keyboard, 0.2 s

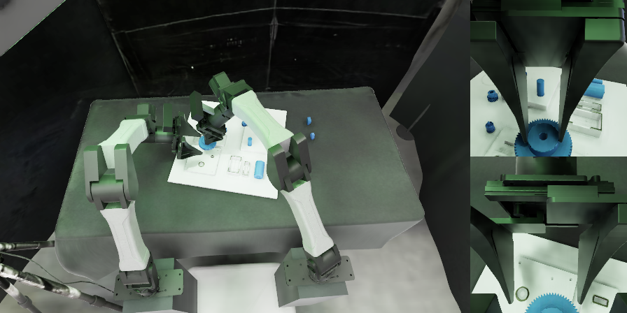R -109 785 540, -69 71 -11, -14 1 99, 30. L -143 802 530, 96 27 12, 13 -3 -99, 73. Camera 889, -2 86 51, 100 2 0

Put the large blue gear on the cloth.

R> d1 r2 x7 L> d6 w1
